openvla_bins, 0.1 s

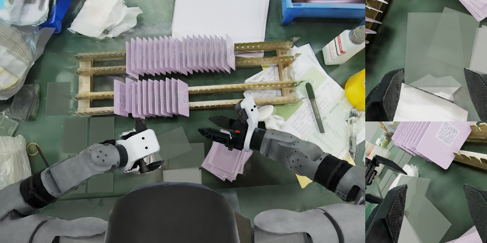R 60 9 631, -87 -26 41, 49 -41 77, 56. L -60 66 643, 61 -6 79, 36 91 -21, 62. Camera 696, 0 -19 -98

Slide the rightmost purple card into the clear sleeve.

127 128 128 125 127 135 187 126 128 127 128 131 135 159
